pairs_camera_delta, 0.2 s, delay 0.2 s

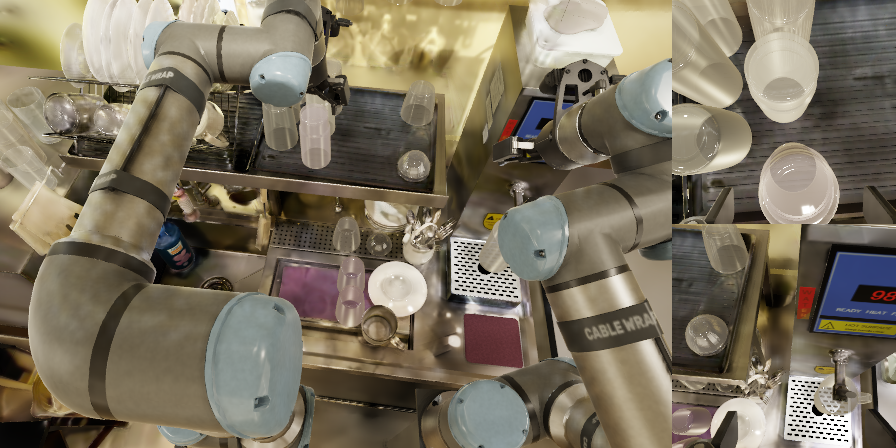R 325 -108 704, 1 5 100, 100 3 -1, 88. L -47 -236 842, 5 30 95, 97 20 -11, 88. Camera 1090, 1 -53 -85

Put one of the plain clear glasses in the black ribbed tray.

L: position x=+0 y=-3 z=-7 grip=-1
